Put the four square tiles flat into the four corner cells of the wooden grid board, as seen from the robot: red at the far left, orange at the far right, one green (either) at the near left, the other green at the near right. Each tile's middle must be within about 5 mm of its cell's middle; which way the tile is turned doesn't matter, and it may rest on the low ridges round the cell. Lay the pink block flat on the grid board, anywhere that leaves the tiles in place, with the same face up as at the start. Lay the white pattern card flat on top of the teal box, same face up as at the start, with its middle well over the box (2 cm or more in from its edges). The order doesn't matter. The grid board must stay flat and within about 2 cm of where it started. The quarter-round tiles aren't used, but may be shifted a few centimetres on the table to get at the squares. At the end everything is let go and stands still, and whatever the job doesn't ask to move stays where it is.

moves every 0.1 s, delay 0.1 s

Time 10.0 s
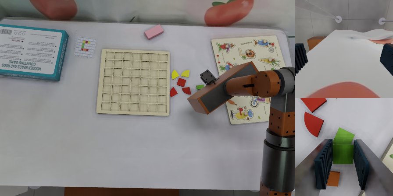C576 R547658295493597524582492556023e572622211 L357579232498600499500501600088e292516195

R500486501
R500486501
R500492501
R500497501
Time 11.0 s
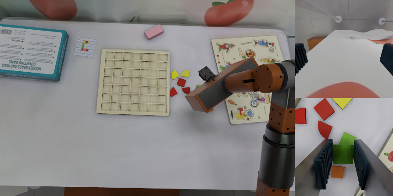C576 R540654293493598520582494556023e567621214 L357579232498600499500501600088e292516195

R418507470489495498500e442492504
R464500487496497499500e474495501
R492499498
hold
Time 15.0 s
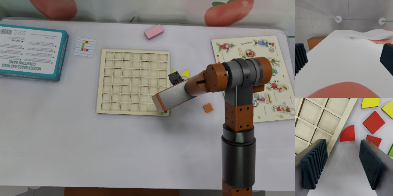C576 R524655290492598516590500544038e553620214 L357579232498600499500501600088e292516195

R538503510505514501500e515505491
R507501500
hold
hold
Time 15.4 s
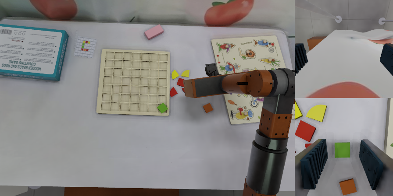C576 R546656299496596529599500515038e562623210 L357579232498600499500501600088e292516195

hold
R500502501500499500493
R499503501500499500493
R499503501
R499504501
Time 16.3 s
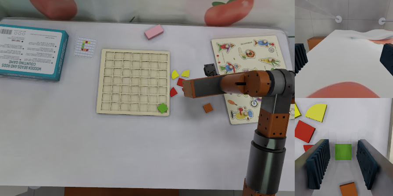C576 R545658299495595529599500516032e562623209 L357579232498600499500501600088e292516195

R500504500
R500503500
hold
hold
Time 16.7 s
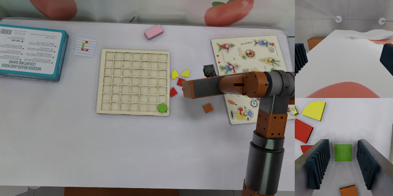C576 R545660299495596529599500516032e562623209 L357579232498600499500501600088e292516195

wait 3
R500503500
R500505500
R500506500
R500506500
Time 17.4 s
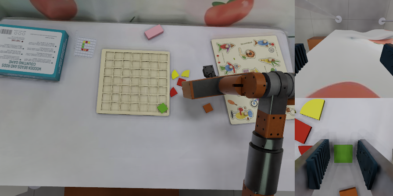C576 R545661299496595529599500516032e562624208 L357579232498600499500501600088e292516195

R500505500
R500504500
R501502500500500500487
R500500500500499500487
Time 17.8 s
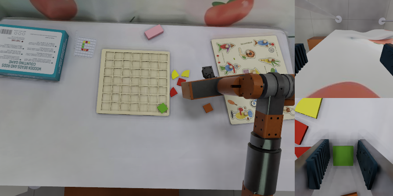C576 R545663299496595529599500516029e562624208 L357579232498600499500501600088e292516195

R500500499500499500494
hold
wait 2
R500495500500500500506
R500490500
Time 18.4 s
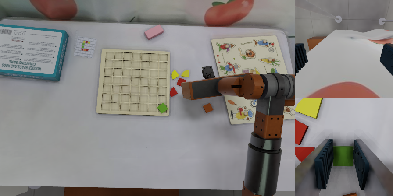C576 R545663299495595529599500516023e562624208 L357579232498600499500501600088e292516195

R500487501
R500486501
R500486501
R500486501
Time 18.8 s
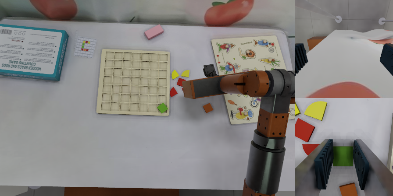C576 R545658299495596529599500517023e562623209 L357579232498600499500501600088e292516195

R500489501
R500489500
R500487500
R500486501
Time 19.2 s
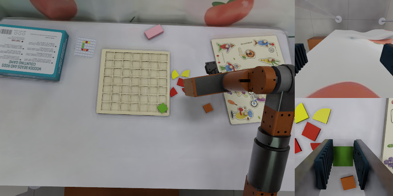C576 R545653299495596529599500517023e562622212 L357579232498600499500501600088e292516195

R500487501
R500493500
hold
hold
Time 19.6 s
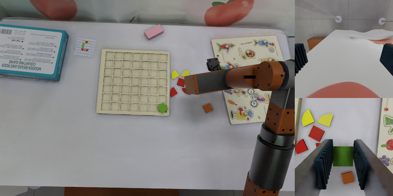C576 R545649299495596529598500517023e561621214 L357579232498600499500501600088e292516195

hold
R478505500500496501500e489500499
R422516496498486501500e461498498
R363522485497476501500e432492495
R336516472499470501500e420486490
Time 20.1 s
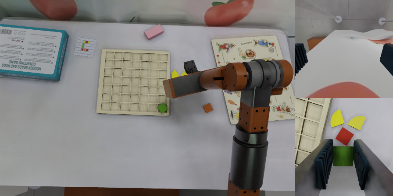C576 R523653297491596526595501530023e551620213 L357579232498600499500501600088e292516195

R349505464502471500500e428483486
R401497470502481500500e453486489
R460497486501493500500e481494495
R493499498
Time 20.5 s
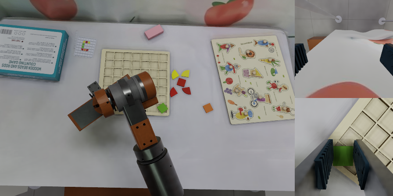C576 R470656285482596523580500561023e525615208 L357579232498600499500501600088e292516195

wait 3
R501502500
R501503499
R501503499
R501503499
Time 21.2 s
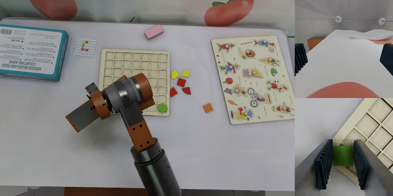C576 R470656285482595524579500561023e525615208 L357579232498600499500501600088e292516195

R501504499
R501504499
R501503499
R500503499
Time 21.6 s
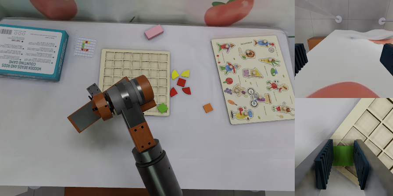C576 R470657285482595524580500561023e525615207 L357579232498600499500501600088e292516195

R500504500
R500504500e505501502
hold
hold
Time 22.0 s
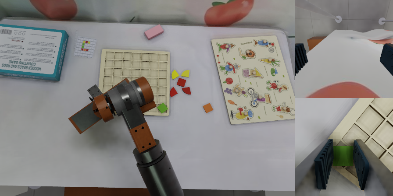C576 R471659284482596524580500561023e526616207 L357579232498600499500501600088e292516195

hold
hold
R499501500
R498501500
R499502499
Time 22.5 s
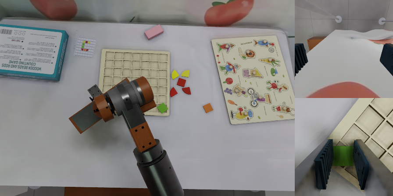C576 R471660284482596524580500561023e527616207 L357579232498600499500501600088e292516195

R499502500
R500501500500500500515
R500501500500500500515
R500501500500500500508
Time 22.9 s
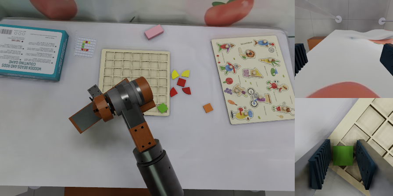C576 R470660285482595524580500561034e527616207 L357579232498600499500501600088e292516195

hold
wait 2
R500495500
R500490500
R500487500
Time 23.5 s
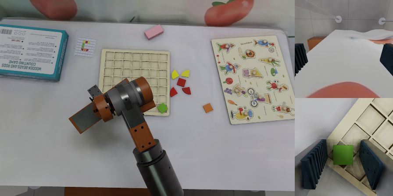C576 R471659284482596524579500561038e527616208 L357579232498600499500501600088e292516195

R500486501
R499486501
R500486500
R500486500
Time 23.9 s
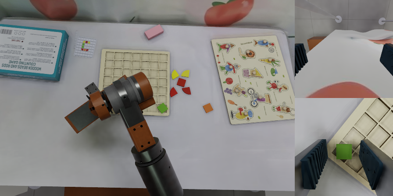C576 R470654284482596523579500561038e526614209 L357579232498600499500501600088e292516195

R499486501
R499486501
R500489500e503497508
R500495500e504499506
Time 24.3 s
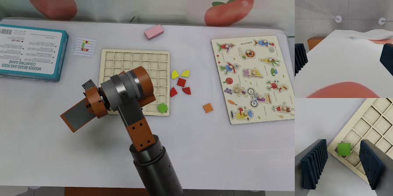C576 R470648284482596523579500561038e525613211 L357579232498600499500501600088e292516195

hold
hold
hold
R518505503498501500500e508503501
R563516507494505498500e528511501
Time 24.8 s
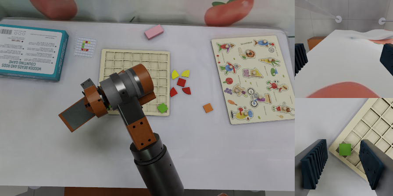C576 R471647284482596523579501561038e528614212 L357579232498600499500501600088e292516195

R615525507491510495500e550519499
R647526500490513494500e565522495
R652519489491513494500e569519492
R630509483493511495500e561513490
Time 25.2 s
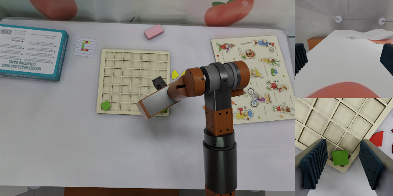C576 R522656286492599512587501549038e547620212 L357579232498600499500501600088e292516195

R584502486496507496500e540506493
R533500494499503498500e516502497
R505500499
hold
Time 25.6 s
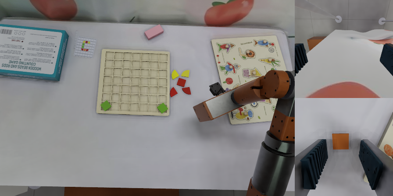C576 R552657282497600508592500540038e562623209 L357579232498600499500501600088e292516195

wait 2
R499505501
R497510501
R497512501
R497512501500499500500
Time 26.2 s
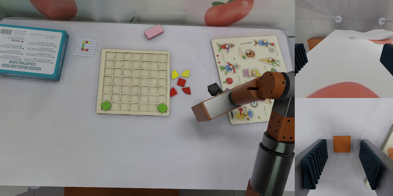C576 R551659282497600508591500541038e562623208 L357579232498600499500501600088e292516195

R498509500
R500507499
R500505500
R500503500
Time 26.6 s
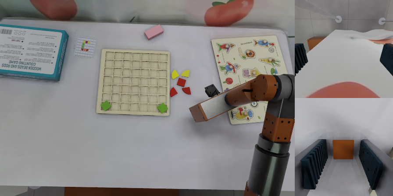C576 R550663282497600508591499541038e562624207 L357579232498600499500501600088e292516195

R500502500499500500481
R500501499500500500481
R500500500500500500490
R500500500
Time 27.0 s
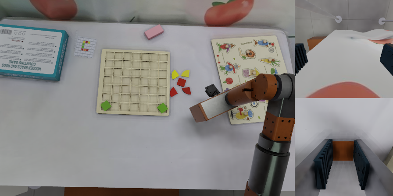C576 R551663282497600508591500541024e562624207 L357579232498600499500501600088e292516195

R500500500
R498502500
R499501500500500500506
hold
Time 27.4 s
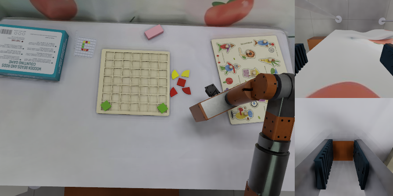C576 R551663282497600508591500541023e562624208 L357579232498600499500501600088e292516195

hold
R500495500
R500490500
R500488500
R500487500
R500486501
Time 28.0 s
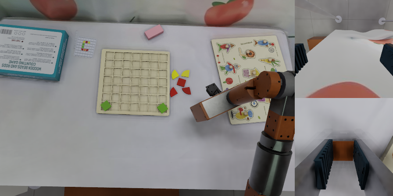C576 R550660282497600507591500541023e562623209 L357579232498600499500501600088e292516195

R500486501
R500492501
R500498501
hold
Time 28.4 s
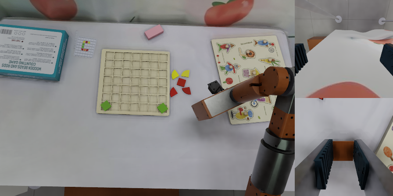C576 R550655282497600507591500541023e562622211 L357579232498600499500501600088e292516195

hold
R498500503e499499501
R494501511500500501500e497496508
R488503522e493492515
R482503531500500502500e489488523
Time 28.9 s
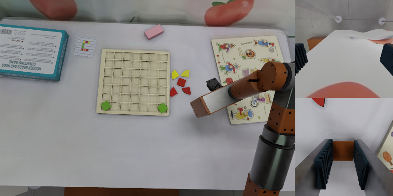C576 R548656286496600507591501541023e560621214 L357579232498600499500501600088e292516195

R477502537e487483528
R473502541500499501500e485479532
R469501542500498501500e484475533
R468500541500497501500e483472534
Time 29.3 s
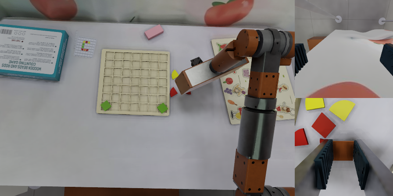C576 R540657300494600507591503542023e556615224 L357579232498600499500501600088e292516195

R468499538e483470532
R468498533500498499500e484470530
R470496528500497498500e485470527
R474496523500497498500e486472522
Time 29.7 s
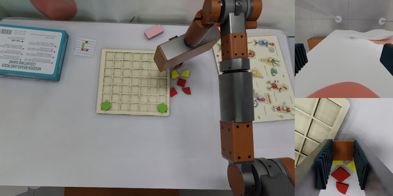C576 R525658316493600507589503545023e548603237 L357579232498600499500501600088e292516195

R480497518e488476517
R485497512500498499500e492482512
R491497507e495490507
R498498503e498496502
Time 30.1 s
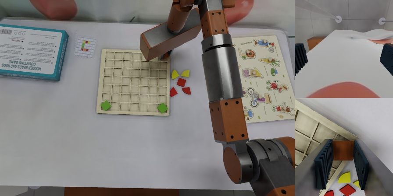C576 R516657324496600507588501548023e543593245 L357579232498600499500501600088e292516195

hold
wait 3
R500502499
R500503499
R501503499
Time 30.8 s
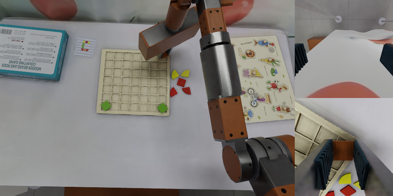C576 R516657324496600507588500548023e543592245 L357579232498600499500501600088e292516195

R501503499
R500504498
R501504498
R501502499
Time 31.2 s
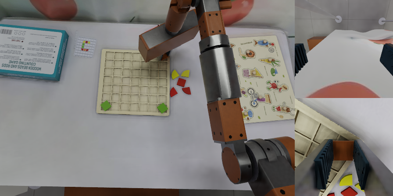C576 R515658324496600507588501548023e543593245 L357579232498600499500501600088e292516195

R500502500
R500504500
R500504499
R500503499
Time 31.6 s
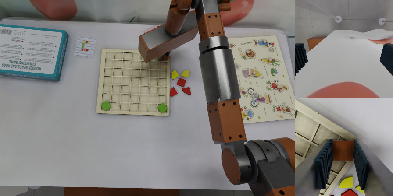C576 R515659324495600507588501548023e543593244 L357579232498600499500501600088e292516195

hold
hold
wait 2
R502502500
R503503499
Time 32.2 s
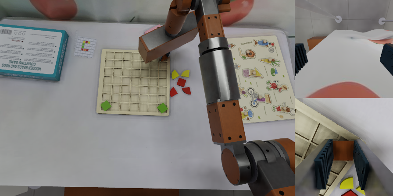C576 R515660323495600507588501548023e543593244 L357579232498600499500501600088e292516195

R502503499
R500503500
R500501500500500500515
R500500500500500500515
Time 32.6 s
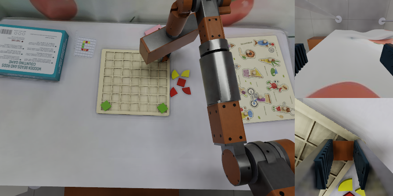C576 R516661323496600507588500548026e543594244 L357579232498600499500501600088e292516195

R500500500500500500508
hold
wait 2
R500495500
R500490500
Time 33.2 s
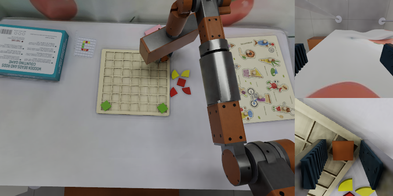C576 R516661323496600507588500548038e543594244 L357579232498600499500501600088e292516195

R500488501
R500487501
R499486500
R500486500
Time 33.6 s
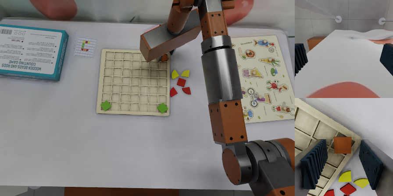C576 R517656323496600507588501548038e543593244 L357579232498600499500501600088e292516195

R500486501
R500489501
R500489501
R500487500
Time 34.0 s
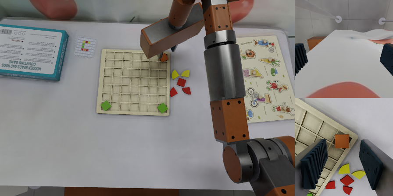C576 R517651323496600507588500548038e543592245 L357579232498600499500501600088e292516195

R500486500
R500486501
R500489501e494497500
R500495500e494499499
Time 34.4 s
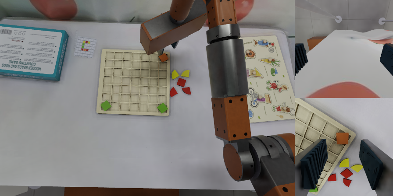C576 R517645323496600507588500548038e543591246 L357579232498600499500501600088e292516195

R498499499
hold
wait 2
R501501500501502500500e500502498
R505505498502507499500e501509494
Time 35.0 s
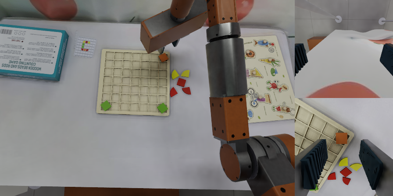C576 R517644324496600508588500548038e541591245 L357579232498600499500501600088e292516195

R509510494503512499500e503516488
R513514490504517499500e504524481
R516516487505521499500e505528476
R517516483507523499500e506531472
